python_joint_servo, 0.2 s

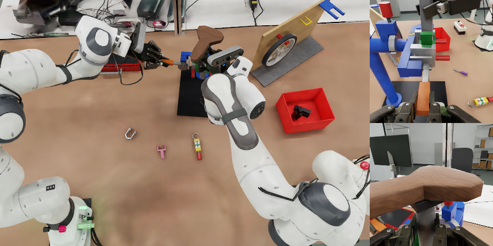R joints -48 -55 87 -120 142 172 -85, 517 -86 408, 89 37 -25, 38 -92 0, 28. L joints 16 22 -49 -108 -49 133 101, 535 69 326, -11 -82 -56, -99 13 0, 20. Camera -164 24 1267, 41 -2 -91, -6 -100 -1
right.servo_j([-0.840, -0.964, 1.521, -2.101, 2.480, 3.009, -1.484])
right.gripper.move(0.028)
left.servo_j([0.275, 0.376, -0.862, -1.887, -0.850, 2.316, 1.764])
left.gripper.move(0.020)

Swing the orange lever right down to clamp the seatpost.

right.gripper.move(0.000)
left.servo_j([0.329, 0.477, -0.908, -1.927, -0.996, 2.351, 1.966])
left.gripper.move(0.000)
